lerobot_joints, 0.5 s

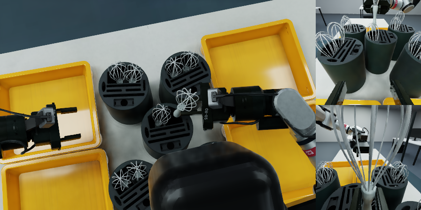R joints -20 -42 5 -114 64 -56 13, 309 -61 304, 17 98 -10, 99 -17 0, 14. L joints -43 77 -38 -75 -24 -75 20, 341 226 248, -1 -95 -33, -100 -1 4, 62. Camera 146 41 1097, 23 -5 -97, -21 -98 0
{"right_j1.pos": -20.3, "right_j2.pos": -41.9, "right_j3.pos": 5.0, "right_j4.pos": -113.9, "right_j5.pos": 63.6, "right_j6.pos": -56.1, "right_j7.pos": 13.3, "right_grip.pos": 22, "left_j1.pos": -43.0, "left_j2.pos": 77.1, "left_j3.pos": -38.4, "left_j4.pos": -75.2, "left_j5.pos": -24.1, "left_j6.pos": -75.2, "left_j7.pos": 19.7, "left_grip.pos": 98}

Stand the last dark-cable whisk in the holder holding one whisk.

{"right_j1.pos": -20.1, "right_j2.pos": -39.1, "right_j3.pos": 6.9, "right_j4.pos": -109.0, "right_j5.pos": 64.0, "right_j6.pos": -57.6, "right_j7.pos": 8.0, "right_grip.pos": 0, "left_j1.pos": -43.0, "left_j2.pos": 77.1, "left_j3.pos": -38.4, "left_j4.pos": -75.2, "left_j5.pos": -24.1, "left_j6.pos": -75.2, "left_j7.pos": 19.7, "left_grip.pos": 100}
